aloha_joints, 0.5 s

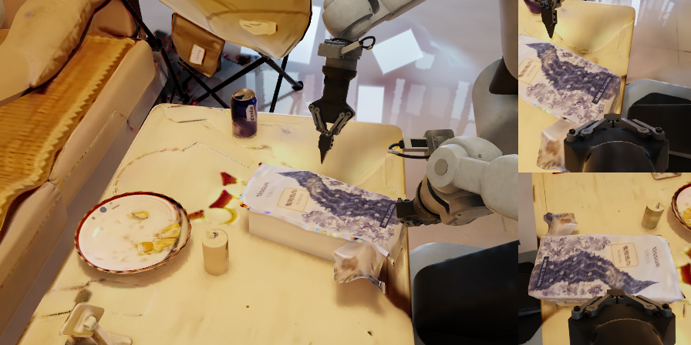R joints -52 45 -17 98 -1 -31 -49, 314 -98 136, 6 48 -87, 98 -19 -3, 0. L joints 87 -46 9 -115 11 30 26, 139 50 130, 11 -51 -85, -97 -25 2, 0. Camera 252 815 851, 16 -75 -64, -98 -21 0
[1.510, -0.799, 0.151, -2.005, 0.200, 0.529, 0.458, 0.00, -0.908, 0.790, -0.291, 1.716, -0.025, -0.544, -0.862, 0.00]

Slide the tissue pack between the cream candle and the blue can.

[1.510, -0.799, 0.151, -2.005, 0.200, 0.529, 0.458, 0.00, -0.685, 0.905, -0.341, 1.491, -0.068, -0.474, -1.006, 0.00]
